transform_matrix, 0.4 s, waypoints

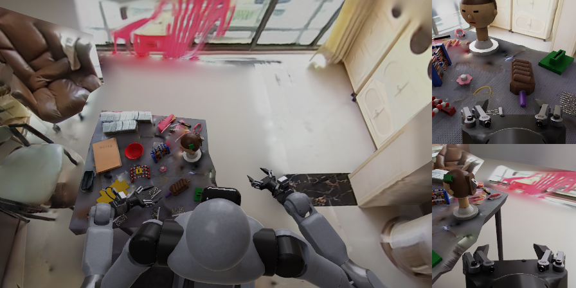R 411 -161 150, 69 51 -51, 59 -81 -1, 79. L 303 327 55, 58 -59 -56, -71 -70 0, 76. Camera -130 -1 1291, 52 3 -86, 8 -100 1
right matrix: 0.415 0.588 0.694 0.411 0.295 -0.809 0.509 -0.161 0.860 -0.007 -0.510 0.150; gripper: 0.079
left matrix: 0.391 -0.713 0.582 0.303 -0.397 -0.701 -0.592 0.327 0.831 0.000 -0.557 0.055; gripper: 0.076

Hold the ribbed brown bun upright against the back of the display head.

right matrix: 0.393 0.612 0.686 0.411 0.294 -0.791 0.537 -0.109 0.872 -0.009 -0.490 0.157
left matrix: 0.368 -0.745 0.556 0.304 -0.409 -0.667 -0.623 0.284 0.835 0.002 -0.550 0.043; gripper: 0.075
